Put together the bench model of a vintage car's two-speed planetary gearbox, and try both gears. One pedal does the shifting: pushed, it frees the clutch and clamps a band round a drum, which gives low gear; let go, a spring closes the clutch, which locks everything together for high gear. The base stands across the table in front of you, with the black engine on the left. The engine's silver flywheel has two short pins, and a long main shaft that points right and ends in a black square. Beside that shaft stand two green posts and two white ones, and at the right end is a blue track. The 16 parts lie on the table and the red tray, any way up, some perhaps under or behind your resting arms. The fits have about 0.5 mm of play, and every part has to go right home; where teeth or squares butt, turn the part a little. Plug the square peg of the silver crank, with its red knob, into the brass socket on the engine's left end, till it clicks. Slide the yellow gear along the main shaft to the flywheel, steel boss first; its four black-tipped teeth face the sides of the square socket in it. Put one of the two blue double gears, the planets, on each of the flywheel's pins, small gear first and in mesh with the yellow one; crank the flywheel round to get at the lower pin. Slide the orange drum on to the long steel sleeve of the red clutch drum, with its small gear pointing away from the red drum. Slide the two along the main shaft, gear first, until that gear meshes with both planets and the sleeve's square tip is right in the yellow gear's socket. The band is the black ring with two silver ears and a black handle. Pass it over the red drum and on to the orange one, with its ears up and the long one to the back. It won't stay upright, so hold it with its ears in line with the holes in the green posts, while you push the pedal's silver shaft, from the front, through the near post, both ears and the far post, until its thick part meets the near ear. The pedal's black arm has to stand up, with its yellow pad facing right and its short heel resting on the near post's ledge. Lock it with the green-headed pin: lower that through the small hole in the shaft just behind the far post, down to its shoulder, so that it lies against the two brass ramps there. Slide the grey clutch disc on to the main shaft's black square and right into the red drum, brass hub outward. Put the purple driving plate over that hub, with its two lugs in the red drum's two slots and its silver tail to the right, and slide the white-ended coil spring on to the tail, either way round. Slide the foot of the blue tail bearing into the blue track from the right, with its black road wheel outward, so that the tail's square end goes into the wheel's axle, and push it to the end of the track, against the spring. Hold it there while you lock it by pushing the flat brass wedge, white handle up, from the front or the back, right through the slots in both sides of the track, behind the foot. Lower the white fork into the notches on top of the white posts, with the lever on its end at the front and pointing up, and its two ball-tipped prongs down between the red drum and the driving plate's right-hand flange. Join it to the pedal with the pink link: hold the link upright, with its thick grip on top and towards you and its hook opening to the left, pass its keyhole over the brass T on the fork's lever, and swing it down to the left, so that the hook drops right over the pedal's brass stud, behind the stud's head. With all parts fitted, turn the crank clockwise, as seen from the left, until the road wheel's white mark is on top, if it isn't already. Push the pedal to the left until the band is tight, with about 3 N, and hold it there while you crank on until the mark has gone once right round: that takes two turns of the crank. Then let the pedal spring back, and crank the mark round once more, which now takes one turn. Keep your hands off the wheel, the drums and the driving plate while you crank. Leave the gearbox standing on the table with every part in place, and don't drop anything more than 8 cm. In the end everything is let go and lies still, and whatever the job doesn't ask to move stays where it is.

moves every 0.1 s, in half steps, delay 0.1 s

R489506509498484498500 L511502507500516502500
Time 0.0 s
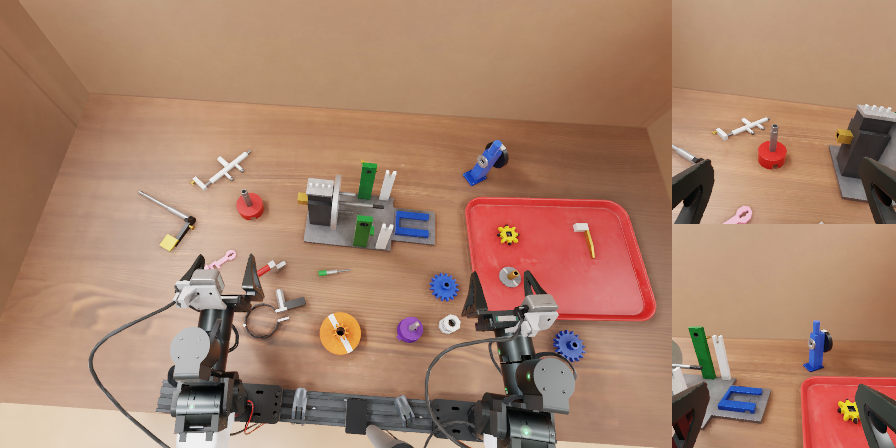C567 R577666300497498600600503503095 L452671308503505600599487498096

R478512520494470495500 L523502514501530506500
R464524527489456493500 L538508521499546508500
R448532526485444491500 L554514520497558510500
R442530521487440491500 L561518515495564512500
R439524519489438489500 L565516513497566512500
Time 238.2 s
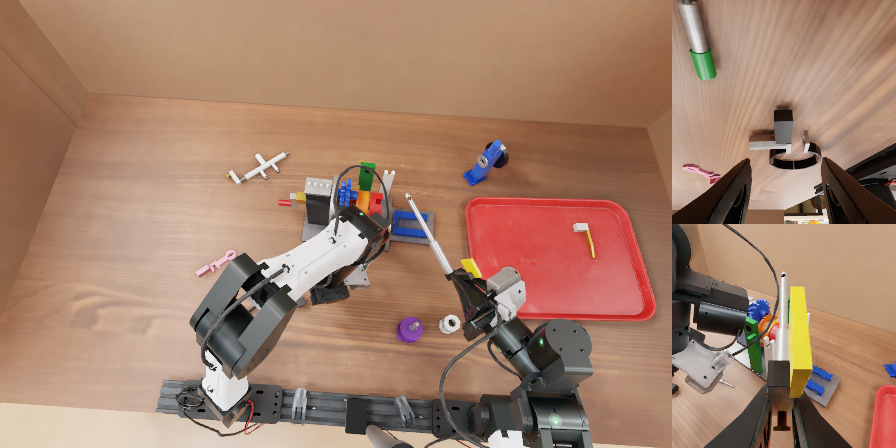C567 R555661298452522585587498550014 L489702296461591484529495404046

hold
hold
hold
hold
hold
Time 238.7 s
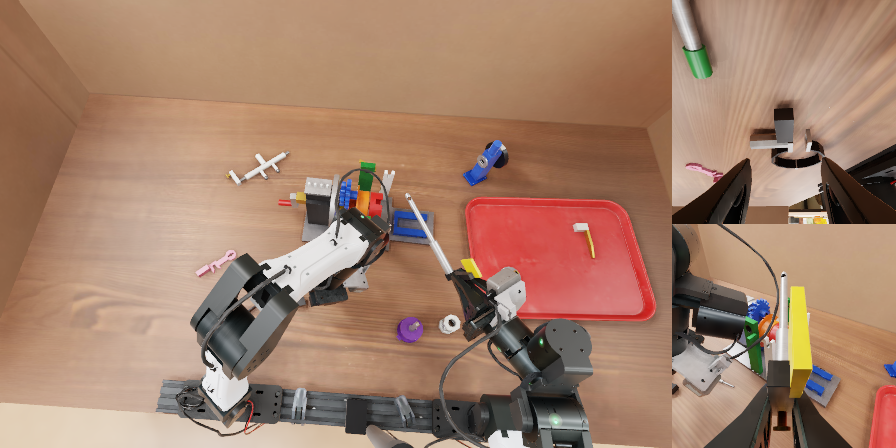C567 R555661298452522585587498550014 L489702296459590485526496404046

L492522499504496498500
L486540495506494496500
L479538492506492498500
L482526496504494498500
L484518501506494498500
L486514503506494498500
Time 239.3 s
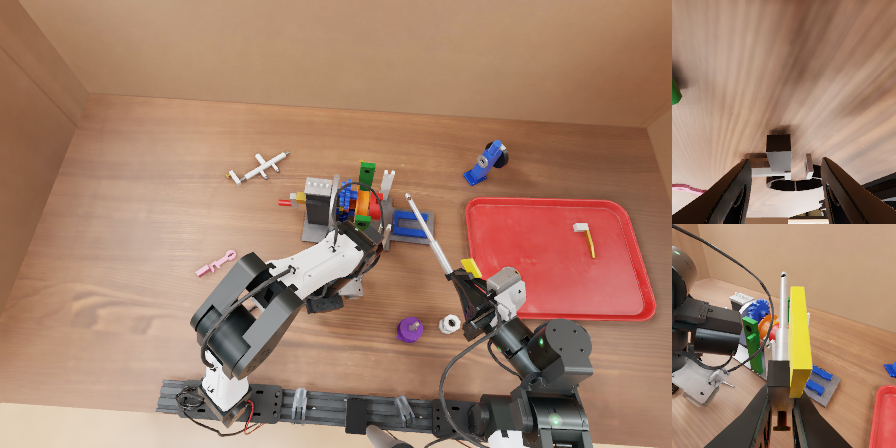C567 R555661298452522585587498550014 L487711294461591486526497404047

L486510503504494498500
L488506505504494498500
L491500507504494498500
L490502505504494498500
L490504505502496498500
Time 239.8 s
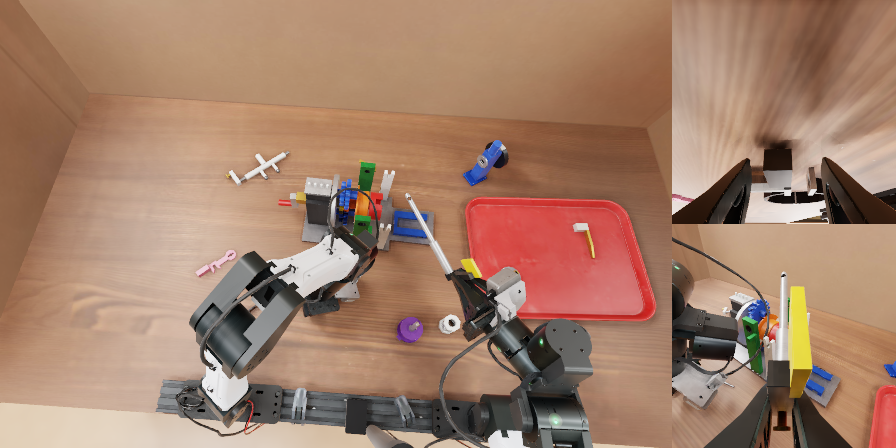C567 R555661298452522585587498550014 L485715293461591487527498404047

L490508505
L492504505
L492500505
L492498505
L495498506
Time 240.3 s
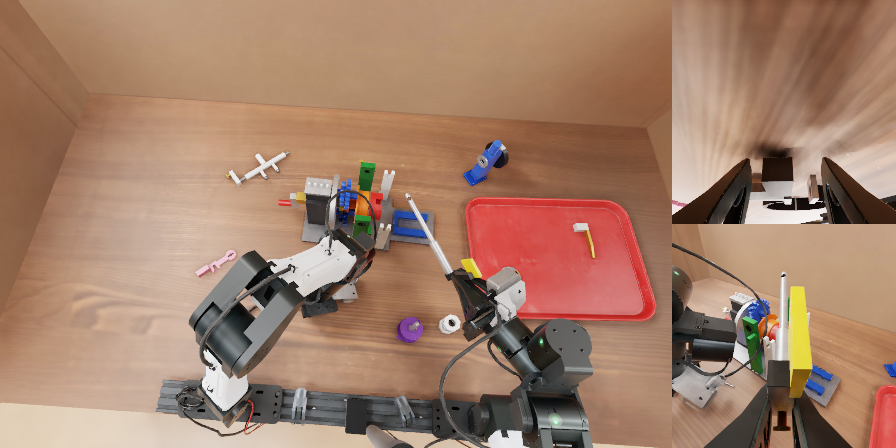C567 R555661298452522585587498550014 L484716293461591487528498404047

L495496506
L495496506
L496496504
L500496502
hold
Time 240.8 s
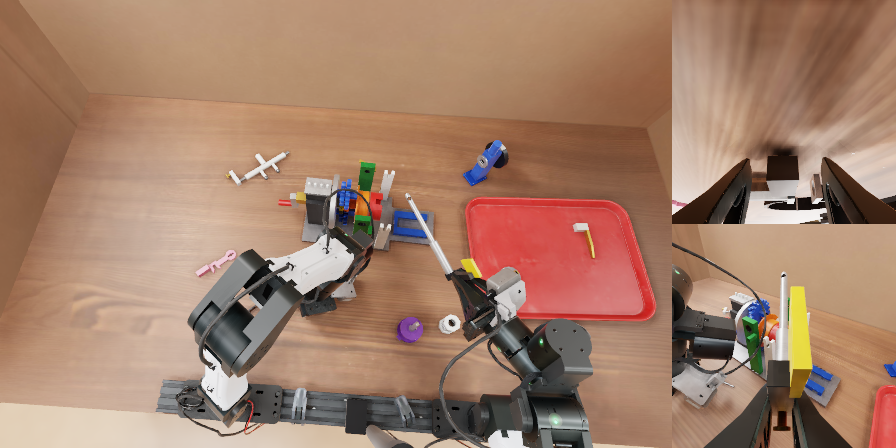C567 R555661298452522585587498550014 L484716294461591486529498404047

hold
L502498502502498498460
L502498502502498498460
L500496502502498498482
L502498500502498498489
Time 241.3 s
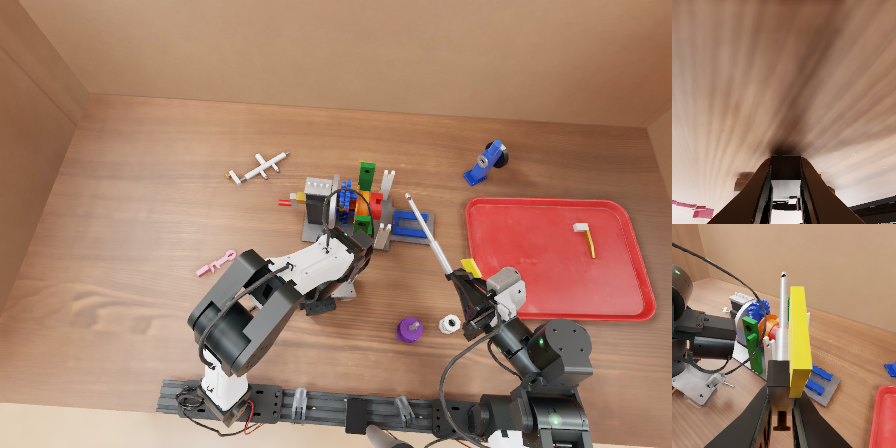C567 R555661298452522585587498550014 L484716294461591486529498404018

L502498500502500498489
L502498500502500500489
hold
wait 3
L500472500
L500444500
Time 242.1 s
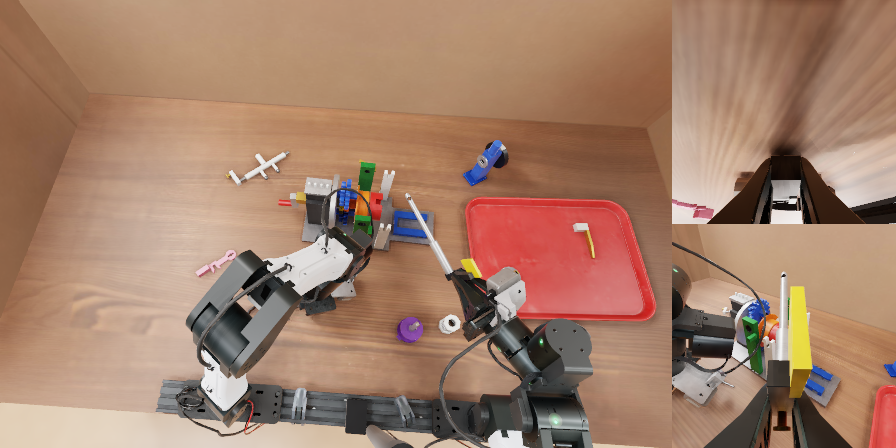C567 R555661298452522585587498550014 L484716294462592487529498404018

L519418506503498490490
L546406522508496475490
L571430530509494461490
L585458527506492453490
L592476522502494450490
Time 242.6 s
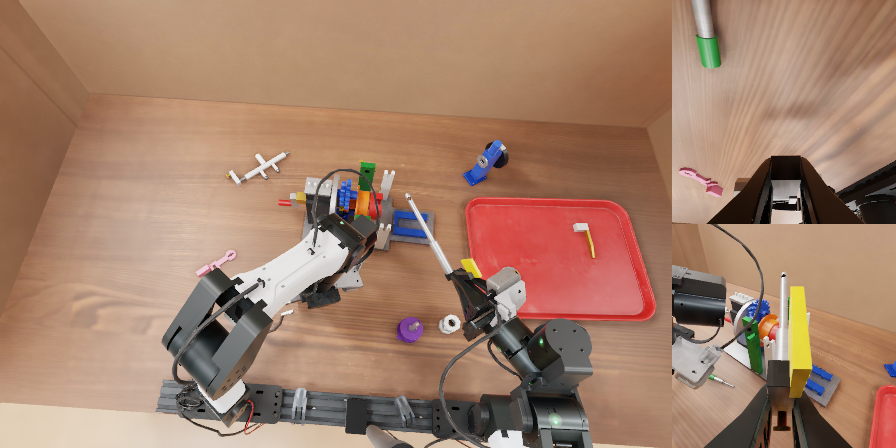C567 R555661298452522585587498550014 L488702296472596490531499405018

L596476522502496448490
L599464526503498446490
L599454526503500444490
L599446526503504442490
L597440526503506442490
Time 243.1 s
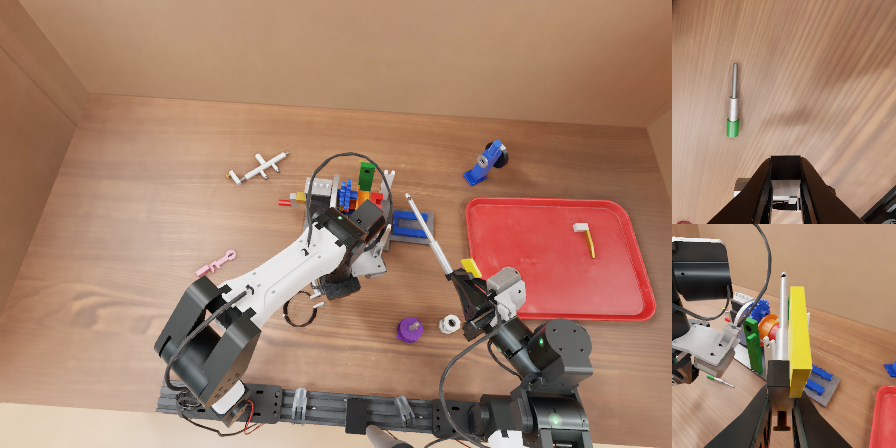C567 R555661298452522585587498550014 L505698300503600494532494406018

L596432524505508441490
L594424524505510441490
L590416521505514443490
L588408519507516443490
L584402517509518443490
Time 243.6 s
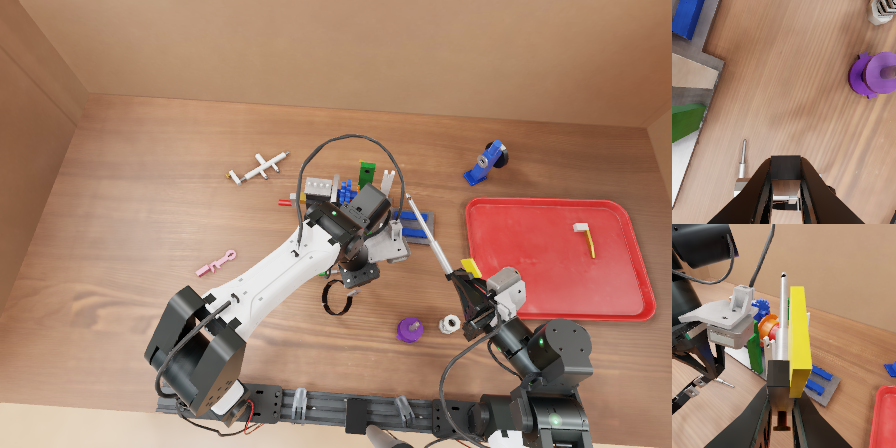C567 R555661298452522585587498550014 L521688305536593498527488404018

L581394513509518441490
L574400518507520441490
L566406525505520441490
L556428539501520442490
L548448550497520442490
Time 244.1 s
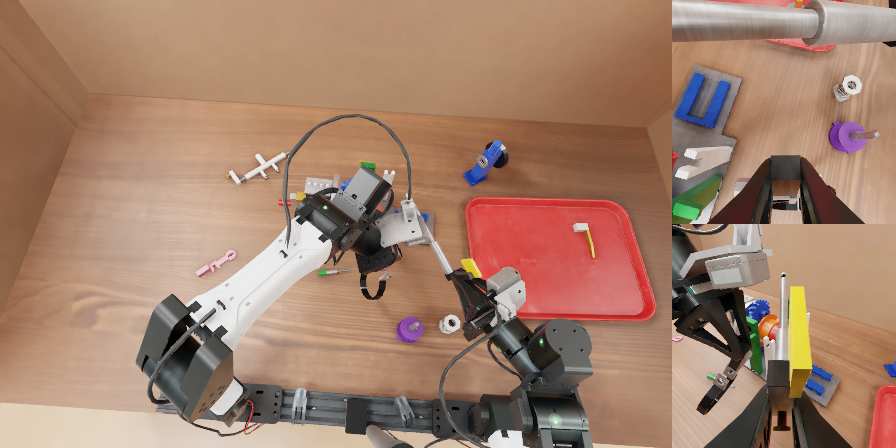C567 R555661298452522585587498550014 L533674310565576501516488402018

L537470559495520446490
L529490560494522450490
L525506560497522462490
L525512560502522472490
L526510566508520479490
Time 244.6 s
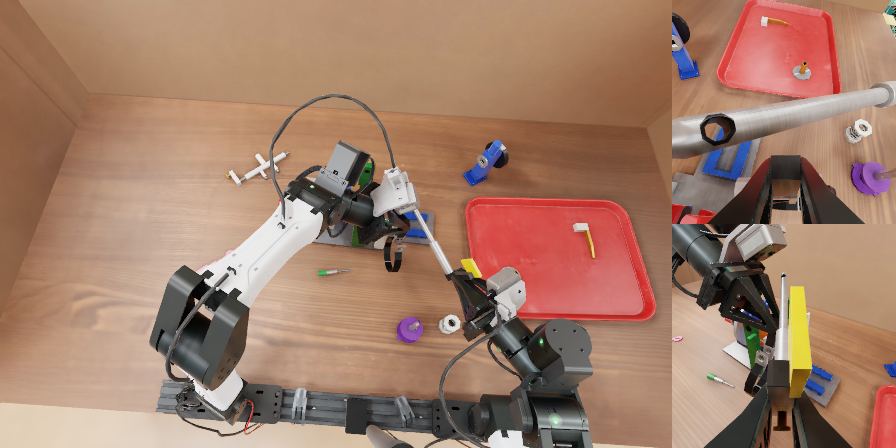C567 R555661298452522585587498550014 L537671323583556498507485401018

L522508572512520481490
L515498579517522483490
L508496574517522483490
L507494554515520485490
L499496540513518485490
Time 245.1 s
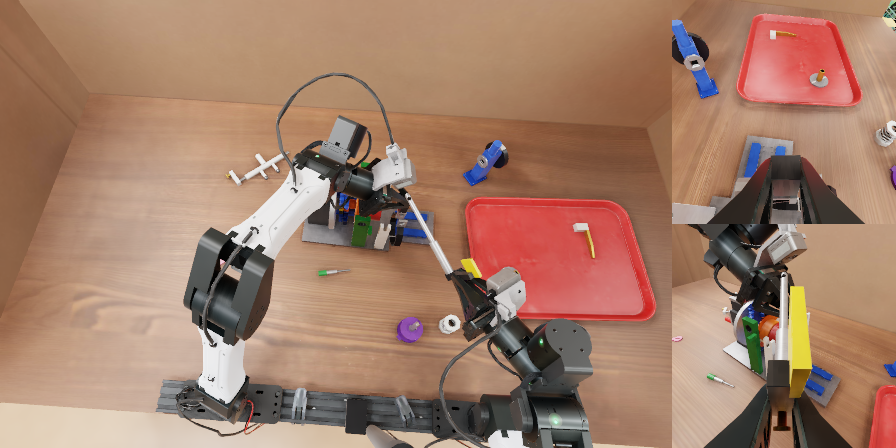C567 R555661298452522585587498550014 L540674338587550494498491400018

L495496535511518485490
L493498535509516487490
L493502531507514487490
L496502524507512487490
L499502516505512490490
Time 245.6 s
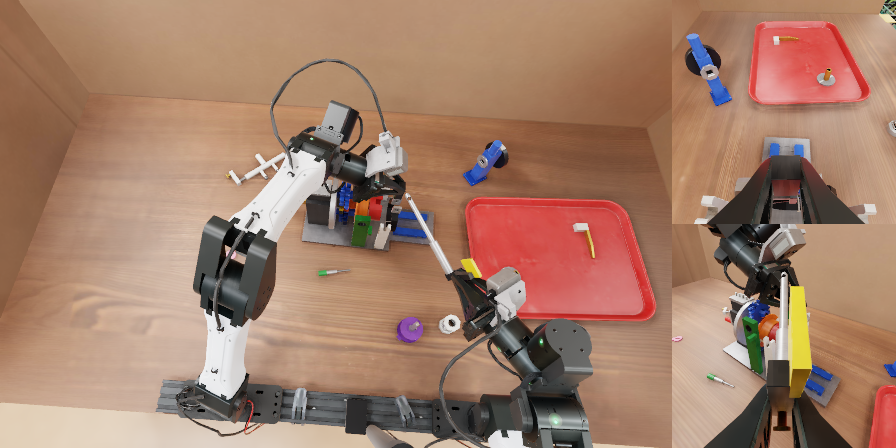C567 R555661298452522585587498550014 L537673345588547492492497400018

L497502512501510490490
L493504513501508490490
L489504513499508492490
L487506511499506492490
L495504510501506492490
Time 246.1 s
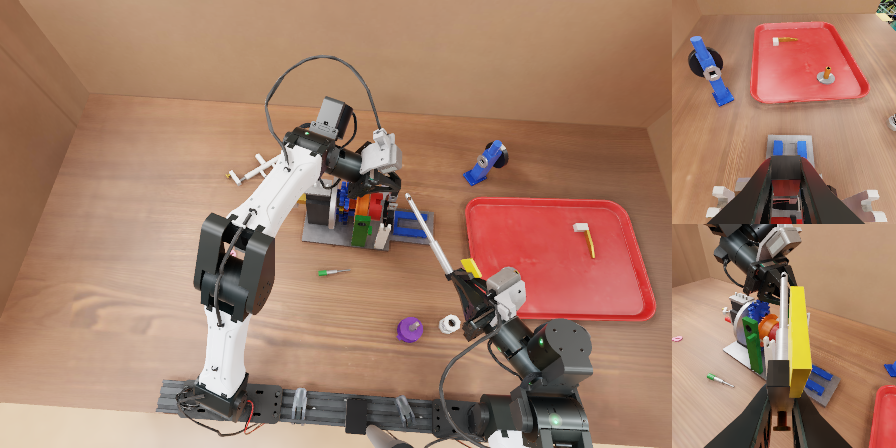C567 R555661298452522585587498550014 L535673346588546490490498401018

L501506508501506492490
L504506506499508492490
L504506506499506492490
L504506506499506492490
L504506506497506492490
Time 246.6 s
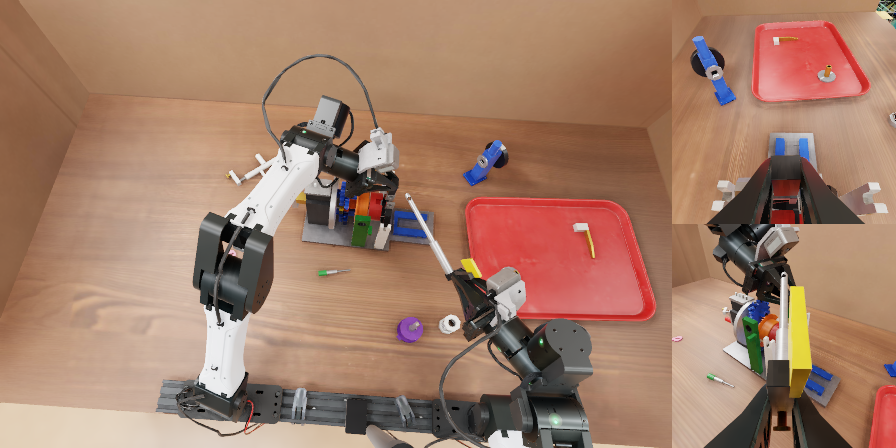C567 R555661298452522585587498550014 L534673346588546490490499401018

L505504508499504492490
L502502504
hold
hold
hold
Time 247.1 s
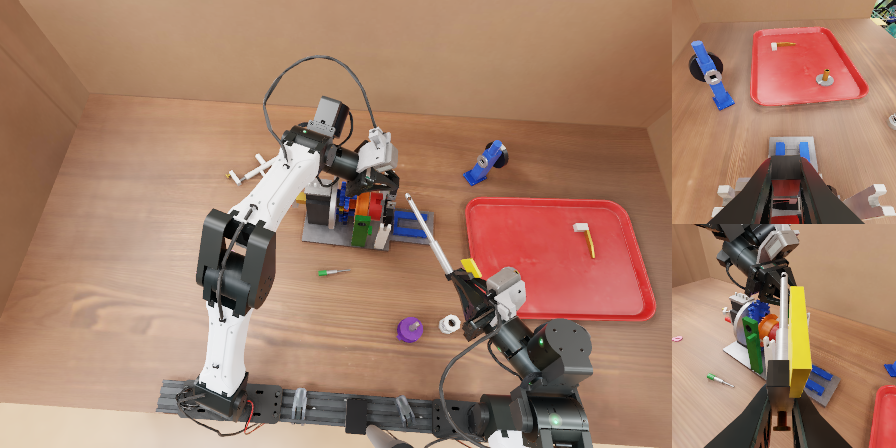C567 R555661298452522585587498550014 L535673347590543488487499401018

hold
hold
hold
hold
R492498503487504507490
R484496505471508514490
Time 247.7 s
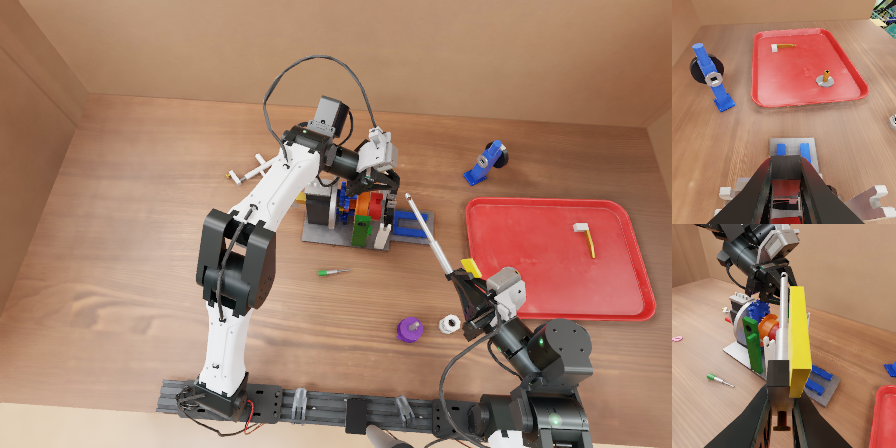C567 R555661298452523584587498550014 L535673347590542488487499401018

R479488508461514519490
R481466514466520521490
R483460513467526519490
R485466513465530517490
R483466511465534513490
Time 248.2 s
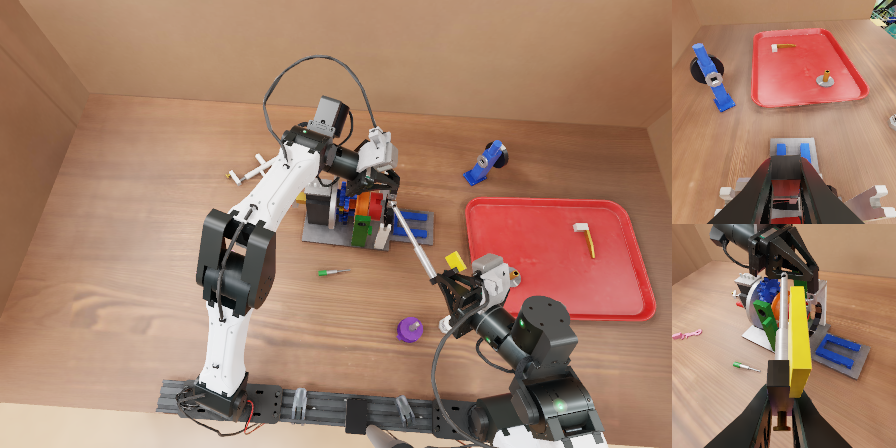C567 R549664297451540577587518546014 L535673347590542488487500401018

R483464511465538511490
R481460512469542509490
R479456512470546506490
R466446505482550502490
R456436500492556499490
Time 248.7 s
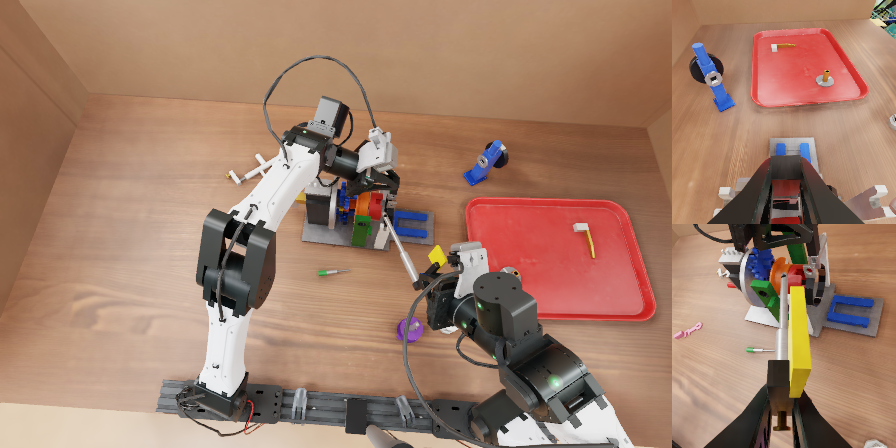C567 R540663296462565566592530523014 L535673347590542488487499401018

R476442504502548500490
R478442506516550501490
R468442499522546498490
R449442490524544498490
R451462494528546500490
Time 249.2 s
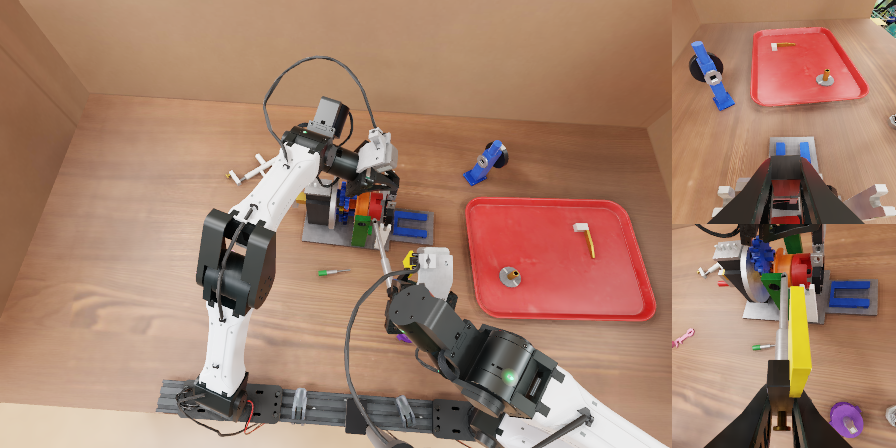C567 R527660291480571568597523505014 L535674347590542488487499401018

R451480496533544505490
R453494496535540505490
R466510497533532507490
R478516498531524511490
R488520499529518512490
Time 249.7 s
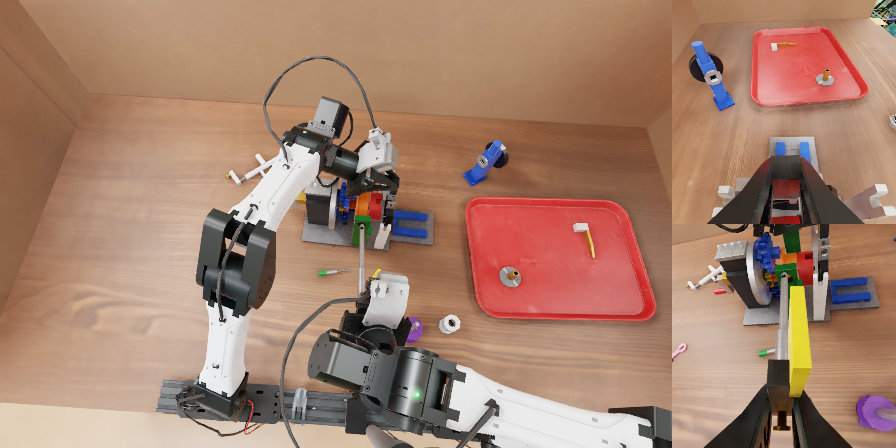C567 R515665287494565576598517492014 L535674347590542488487499401018

R500528498524514502490
R504526500522510500490
R506522499520508500490
R500500500500500500490
R500500500500500500490
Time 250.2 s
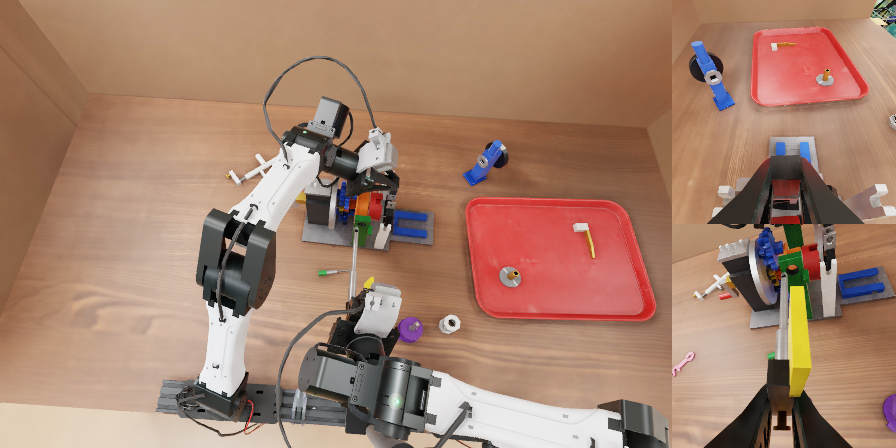C567 R512671287494559580596525488014 L535674347590542488487499401018

R494488499
R490482503504498506490
R496480502
R498480504
R500480504
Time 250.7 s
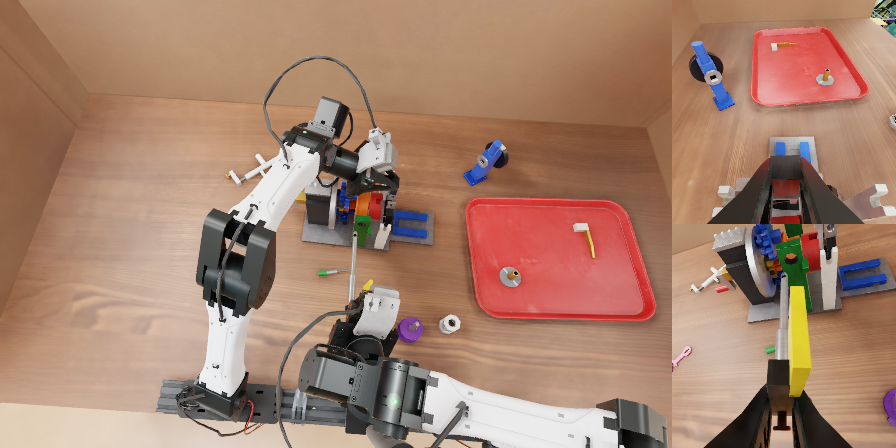C567 R511673286493562579596525488014 L535674347590542488487499401018

R500480504506500499490
R502478506506502501490
R507474509506504501490
R509472511506506503490
R511470513506508503490
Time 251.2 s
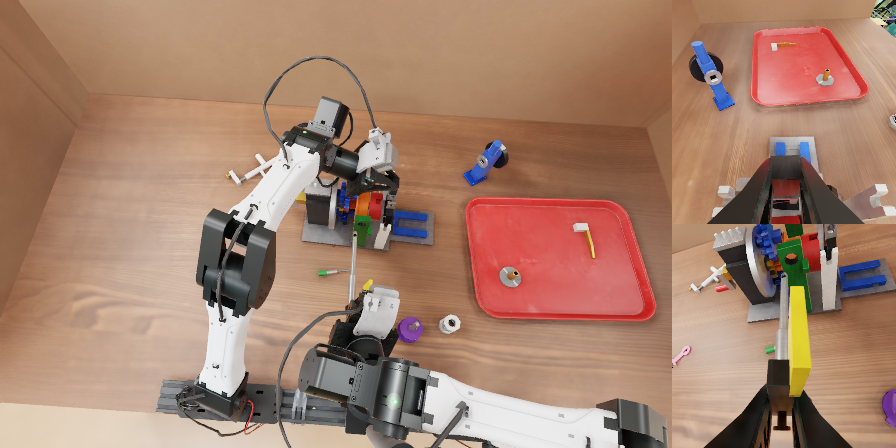C567 R511673286493562579596524489014 L535674347590542488487499401018

R513468515506508505490
R513466517506510505490
R511470513506508505490
R507474509506506505490
R505478508504506506490
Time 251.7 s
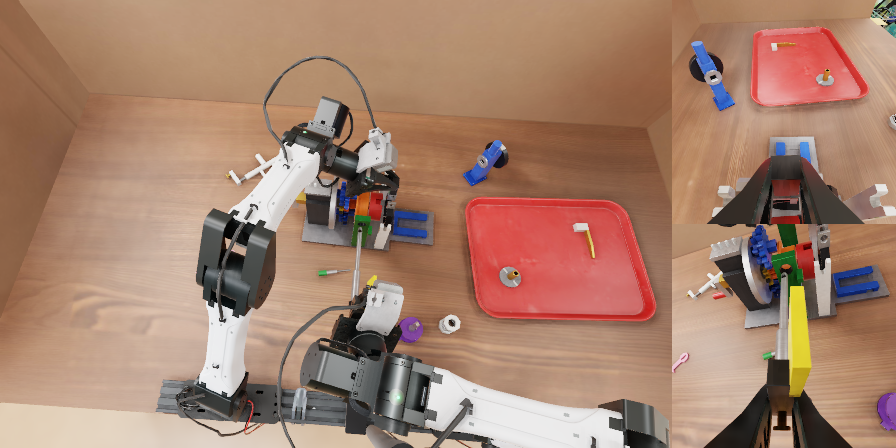C567 R513671287495561579596524487014 L535674347590542488487499401018

R505478508504506506490
R505478508504506506490
R505480508504504506490
R504484506504504506490
R502488504504504504490
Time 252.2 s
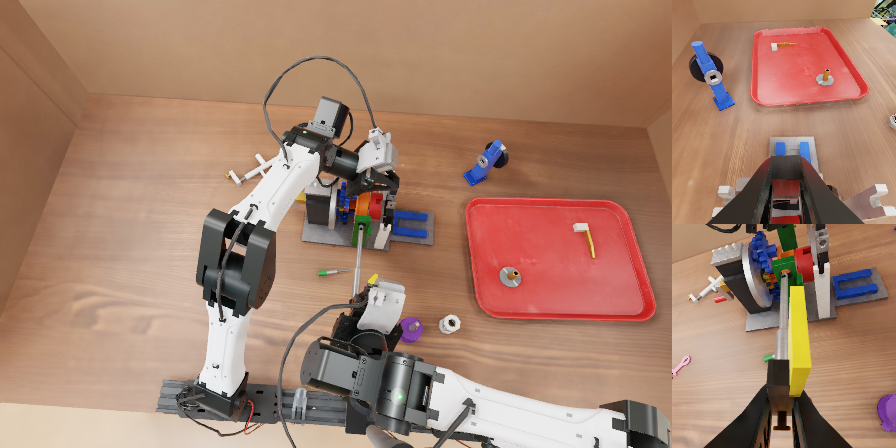C567 R513670288496560580596525486014 L535674347590542488487499401018

R500494502
hold
hold
hold
R500504498
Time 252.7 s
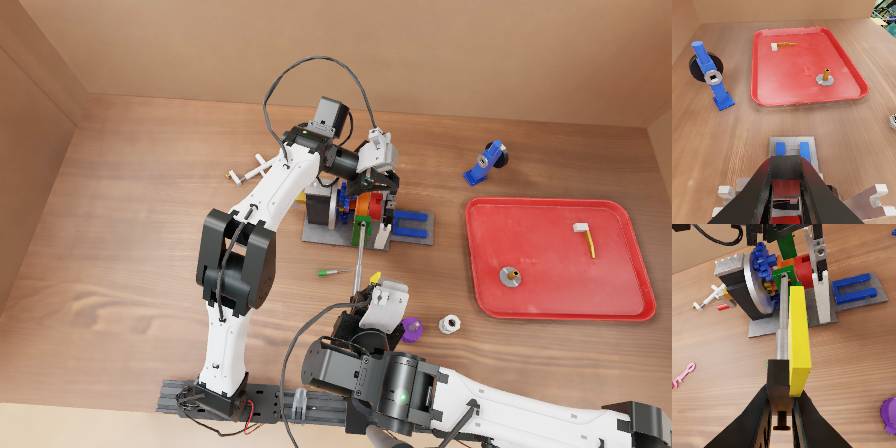C567 R514668289496559581595528485014 L535674347590542488487499401018

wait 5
R498508498
R498514498500498498490
R498518496
R498524496
R498530494498496496490
R499536492498496494490
R501534492497496492490
R501530492497496492490
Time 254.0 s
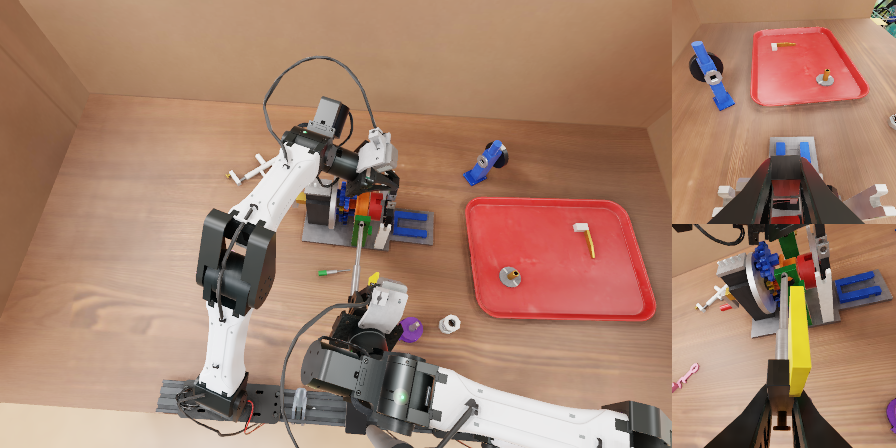C567 R513669289495558581594529485014 L535674347590542488487499401018

R501528492497496492490
R501526492497496492490
R501526494497496492490
R502520496498498494490
R502512496
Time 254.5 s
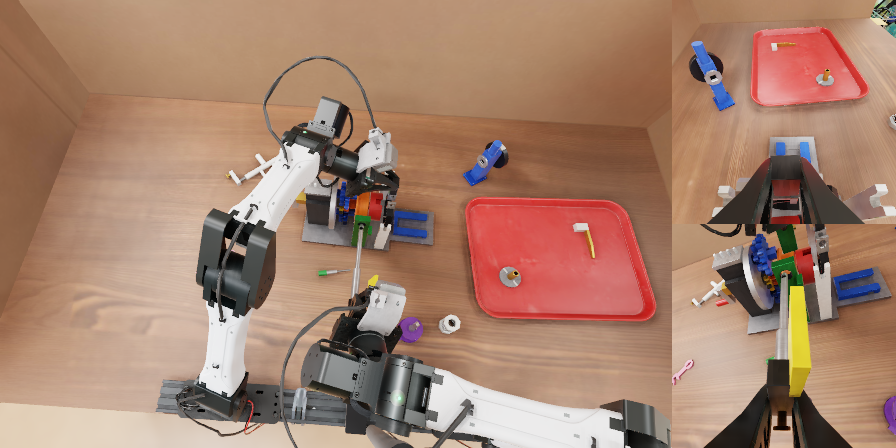C567 R513671288495559581595527485014 L535674347590542488487499401018

R500506498
R500504498
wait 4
R500502504 L498498500
R501502510 L494498502
R503504514 L494498502
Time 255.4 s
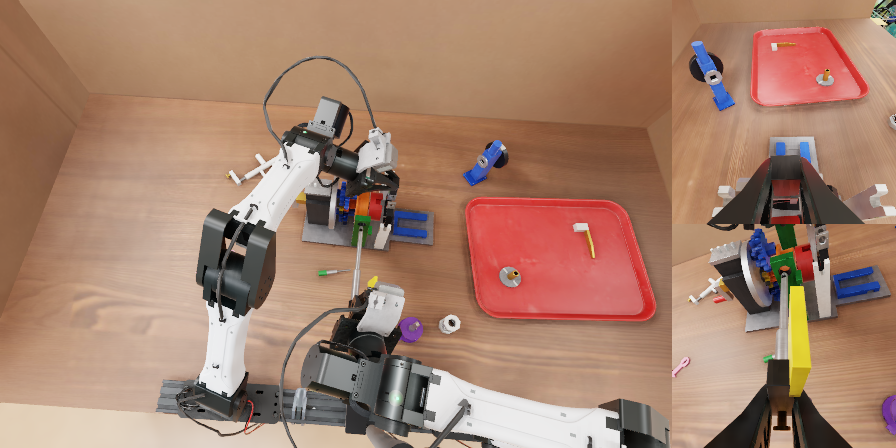C567 R513672288495559581595526486014 L535674347590542488488499401018

R505504518502500500490 L492498503
R508504519 L492498503502502500490
R510500519 L492496503
R510498521 L494494502
R512498525504504500490 L498494504
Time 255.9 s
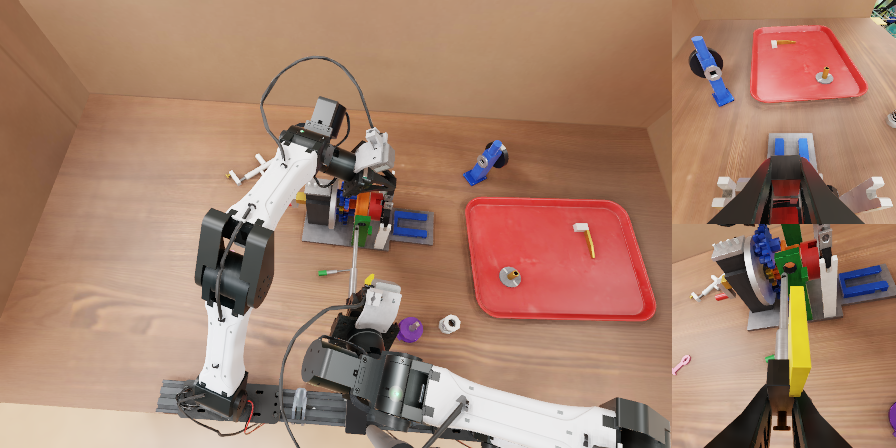C567 R512674289493559580596526489014 L533674347589543488488498401018

R514500527508506499490 L500492504
R518500529512508497490 L500492504
R523498532516510497490 L502494504
R525500530516510495490 L502492504
R526500528515510493490 L502494504
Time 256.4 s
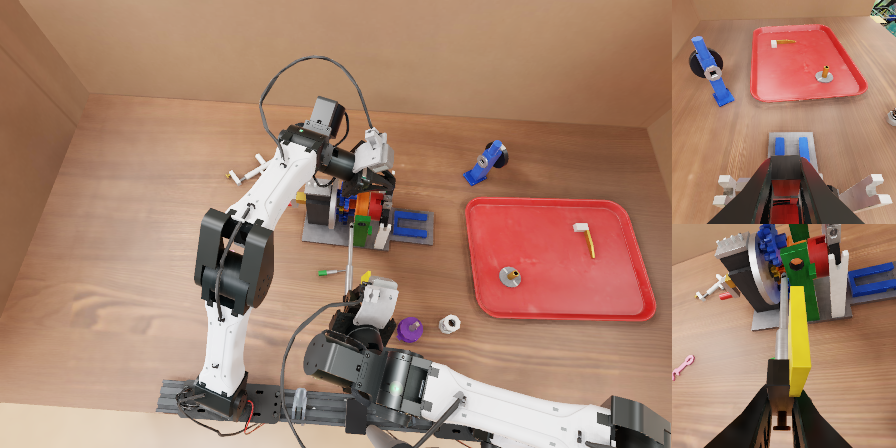C567 R511676291490558581595529491014 L533674347589543488488499401018

R524500528515510493490 L502496502
R524500528515510493490
R526500528515510493490
R526498524513510493490 L500504500
R524494520509510493490 L500504500
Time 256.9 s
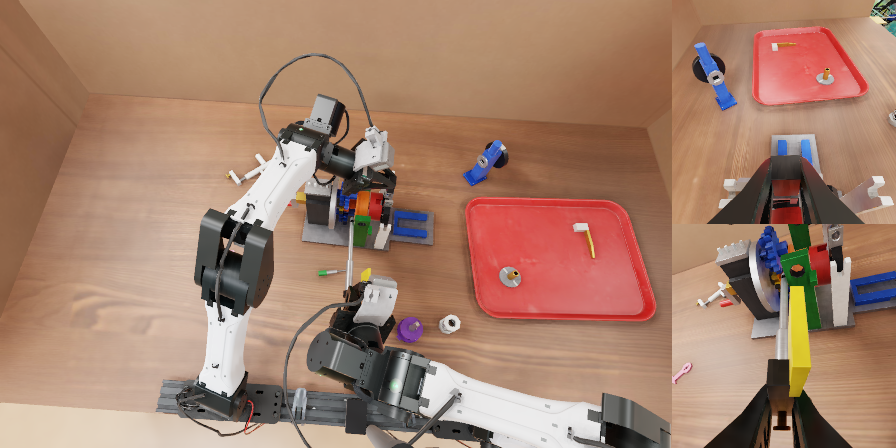C567 R511678294490553584595529493014 L533673348590542488487501401018

R524492518507510493490 L500504502
R524490518508512495490 L500504502
R524490518508512495490 L500506502
R523490516508512497490 L500508500
R521490516508512497490 L500508500
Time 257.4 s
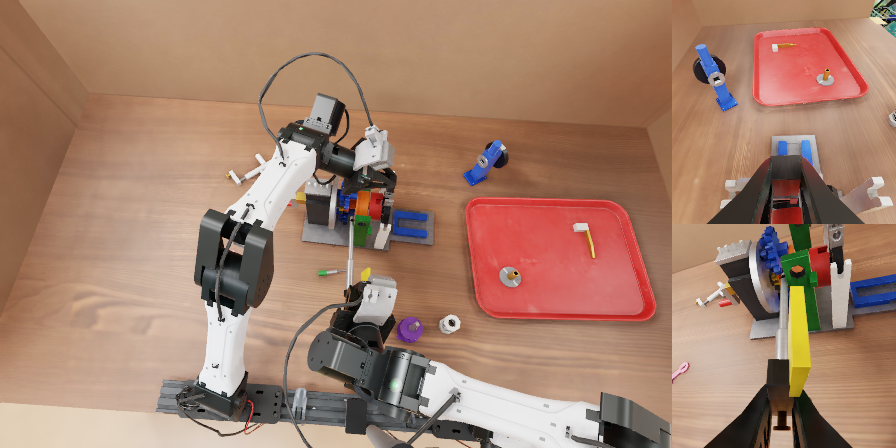C567 R511678294490553584596528494014 L533672348590542488487501401018

R521490516508512497490 L500508500
R519490514508512497490 L500506500
R519490512508510497490
R517490513508510499490
R517490513508510499490
